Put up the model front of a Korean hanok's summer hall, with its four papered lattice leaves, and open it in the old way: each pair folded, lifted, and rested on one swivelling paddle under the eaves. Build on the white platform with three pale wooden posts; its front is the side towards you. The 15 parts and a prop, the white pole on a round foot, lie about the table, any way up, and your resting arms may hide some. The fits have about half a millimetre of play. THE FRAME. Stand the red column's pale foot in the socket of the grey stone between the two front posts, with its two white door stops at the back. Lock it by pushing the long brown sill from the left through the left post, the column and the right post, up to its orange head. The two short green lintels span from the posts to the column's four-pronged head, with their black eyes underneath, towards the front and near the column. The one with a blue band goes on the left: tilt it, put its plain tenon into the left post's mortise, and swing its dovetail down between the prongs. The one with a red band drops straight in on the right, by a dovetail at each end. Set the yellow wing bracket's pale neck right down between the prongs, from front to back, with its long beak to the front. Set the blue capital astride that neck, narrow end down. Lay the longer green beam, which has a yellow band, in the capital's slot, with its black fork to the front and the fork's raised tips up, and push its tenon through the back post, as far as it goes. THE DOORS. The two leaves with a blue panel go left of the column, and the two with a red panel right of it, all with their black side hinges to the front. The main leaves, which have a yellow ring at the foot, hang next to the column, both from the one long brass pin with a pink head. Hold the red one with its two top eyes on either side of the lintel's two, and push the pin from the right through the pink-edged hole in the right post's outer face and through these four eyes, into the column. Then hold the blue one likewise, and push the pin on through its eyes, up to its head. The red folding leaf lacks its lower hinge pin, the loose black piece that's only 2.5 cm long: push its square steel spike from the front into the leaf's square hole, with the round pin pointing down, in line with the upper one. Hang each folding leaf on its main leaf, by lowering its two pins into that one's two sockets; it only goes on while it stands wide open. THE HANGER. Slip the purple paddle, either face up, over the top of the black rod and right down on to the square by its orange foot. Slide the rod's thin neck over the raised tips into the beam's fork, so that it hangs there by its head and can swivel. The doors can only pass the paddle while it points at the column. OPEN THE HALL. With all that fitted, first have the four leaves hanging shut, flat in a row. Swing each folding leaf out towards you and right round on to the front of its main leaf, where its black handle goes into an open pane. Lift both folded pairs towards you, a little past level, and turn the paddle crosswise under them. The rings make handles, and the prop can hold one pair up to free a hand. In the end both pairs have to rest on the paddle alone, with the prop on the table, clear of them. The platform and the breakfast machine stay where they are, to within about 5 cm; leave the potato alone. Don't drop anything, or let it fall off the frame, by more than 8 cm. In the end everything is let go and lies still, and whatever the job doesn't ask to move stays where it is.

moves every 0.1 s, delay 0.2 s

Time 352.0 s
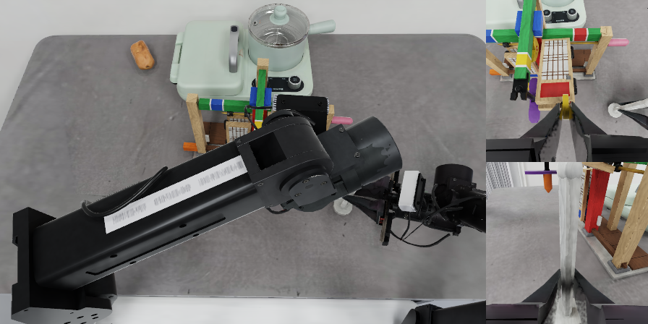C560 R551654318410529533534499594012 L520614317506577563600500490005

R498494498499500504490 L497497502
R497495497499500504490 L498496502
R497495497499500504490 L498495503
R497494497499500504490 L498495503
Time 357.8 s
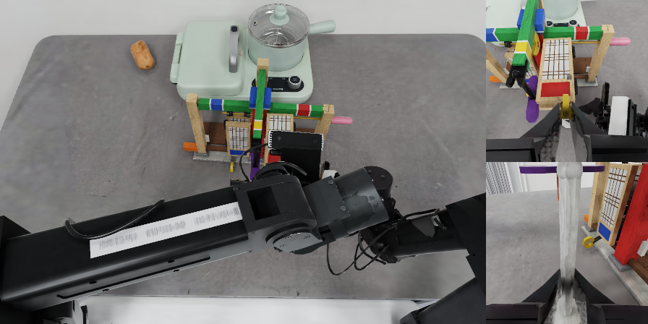C560 R517659321409527533534500594012 L519620314507566575600500490005

L501503500
L501503499
L501503499
L501503499
L501503500
L501503500
L501503499
L501503499
R500501500500500499523 L501503500499500499517
R500501500500500499523 L501503500499500499517
R500500500500500499518 L502503498499500499513
R500498501 L506501496
R500497502 L506502495498502498500
R501497503 L506502495498502498500
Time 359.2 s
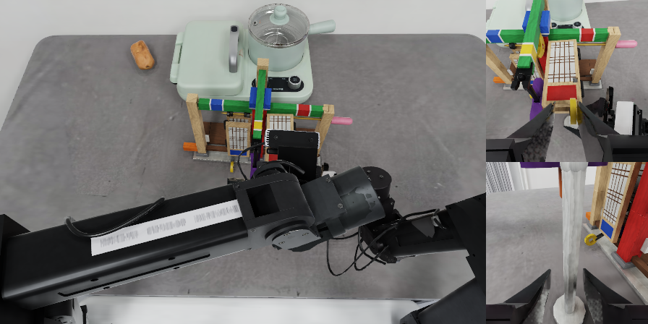C560 R517660320410528532534501594034 L517620316505565576600502493021

R501497503 L507502495498502498500
R509494500 L506494487498502498500
R518491497 L506486478498502498500
R524490493 L507482471497502496500
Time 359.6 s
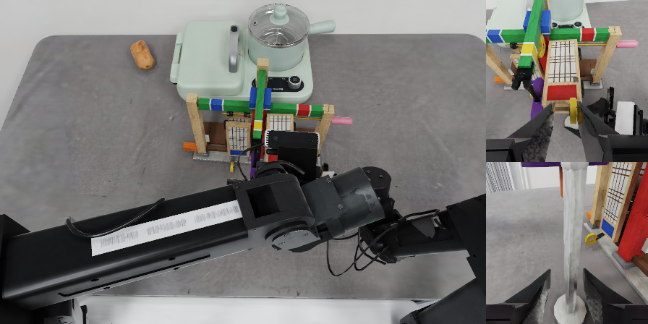C560 R518659320410528532534501594034 L517620315504565576600502493021

R524491492 L508484469496502495500
R520488496501500500500 L516487460494501487500
R516486499 L524489451491501480500
R509490501 L526488440487501473500
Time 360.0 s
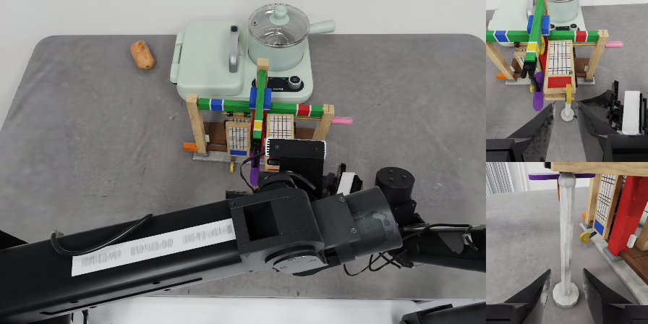C560 R526656318410528533535500594034 L518612306508565575600497492021

R503494501 L524484434484501470500
R500497501 L519482429482501470500
R500496502 L515484427479501471500
R500497502 L504485427476501472500
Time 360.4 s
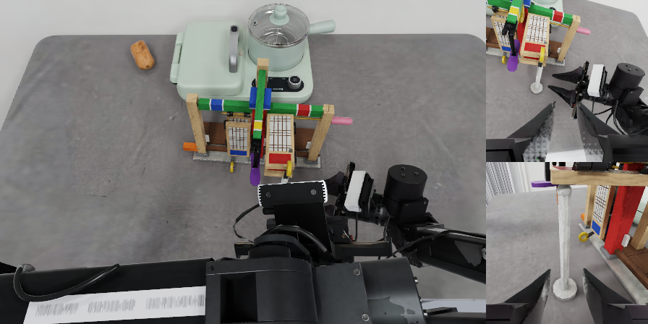C560 R528654318410528533535501594034 L526605283531568567593463494021

R500497502 L496487427475501473500
R500496503 L482501439476501476500
R501496503 L471515451477501478500
R501497502 L474533484488500486500
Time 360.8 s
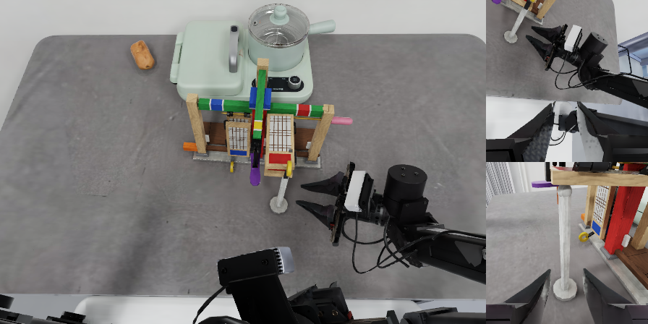C560 R528654318410528533534501594034 L522601260553568550576435507021

R500497502 L483544508499500493500
R500497502 L492550526508500500500
R500497502 L496546533513502503500
R501497503 L498542538515502505500
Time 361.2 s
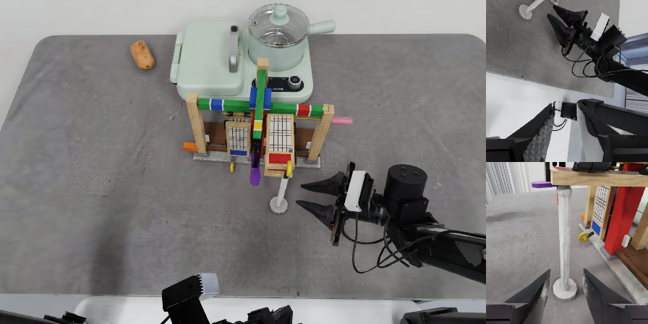C560 R528654318410528533534501594034 L512615261557566549570429513021

R501497502 L498541540516503508500
R501497502 L497539542517503510500
R500497502 L496537544518502512500
R500497502 L496535547518502514500
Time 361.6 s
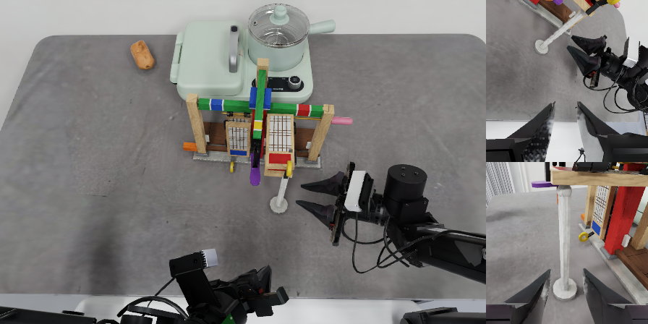C560 R528654318410528533534501594034 L507636280547559565578438500021

R500497502 L495533549517502515500
R501497502 L494529550517501517500
R501496502 L494527552517501518500
R501497502 L493524554516500519500
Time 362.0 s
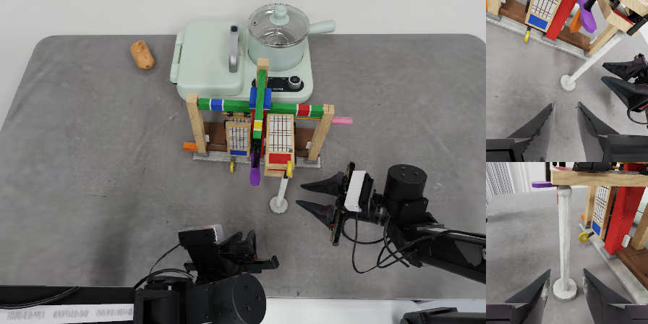C560 R528654318410528533534501594034 L501651301532551580590458491021

R500497502 L493523555516500519500
R500498502 L495520552514500518500
R500498502 L496518548512500516500
R500498502 L500511535509502511500
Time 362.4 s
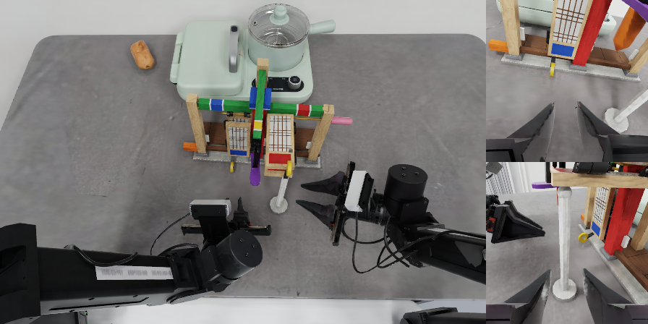C560 R528653318410528533534500594034 L494662322513541590599486492021

R500498502 L504506523506503506500
R501498502 L509500511503504502500
R501498502 L510499505502504500500
R501498502 L510499502501504499500
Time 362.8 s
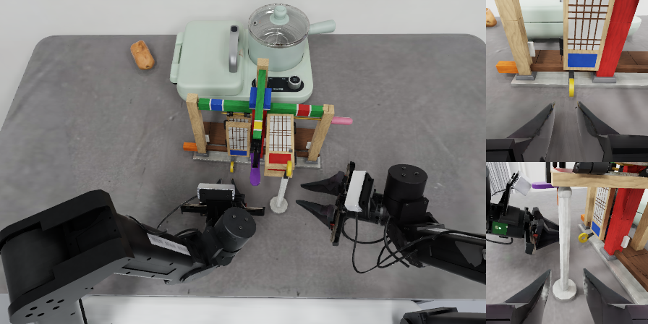C560 R528653318410528533534500594034 L491666333506535593600500494021

R500498502 L509500501500504499500
R500498502 L509500501500504498500
R500498501 L509501501500504498500
R500498501 L510500500500504498500
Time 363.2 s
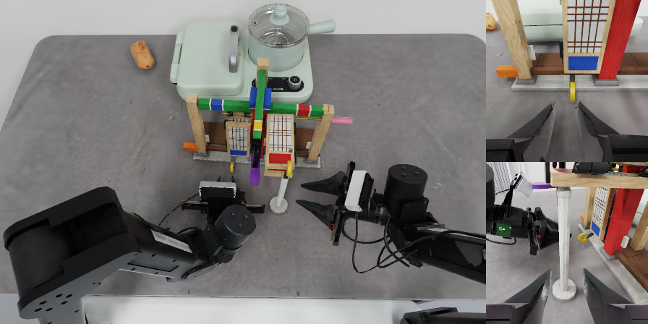C560 R528653318410528533534500594034 L491666333505534594600501494021

R500498502 L510500500500504498500
R500498502 L510499499500504498500
R500498501 L510500499500504498500
L510499499500504498500
L510500499499504498500
L510499499499505498500
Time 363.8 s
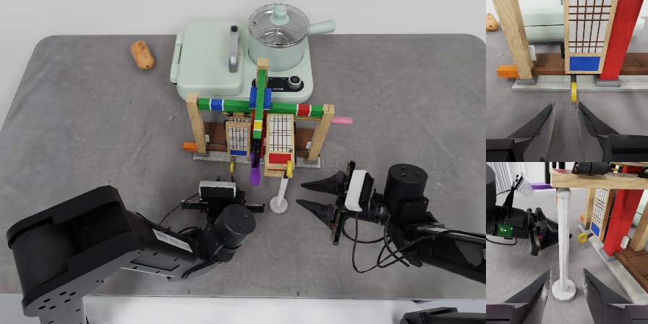C560 R528653318410528533534500594034 L491667334504534594600502495021

L510500499499505498500
L511499499500505498500
L511499498500505498500
L511499498500505497500
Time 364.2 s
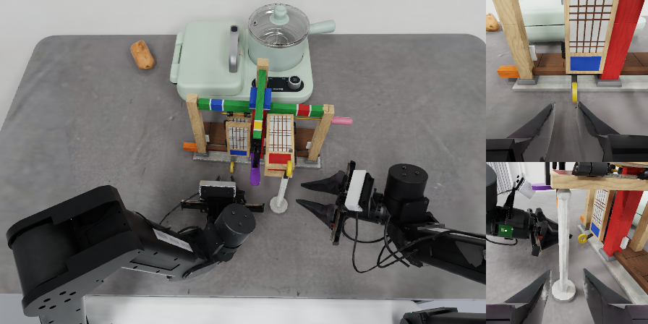C560 R528653318410527533534500594034 L490667334504534594600502495021

L511500498499505498500
L511501498499505498500
L511501498499505498500
L511500498499505497500
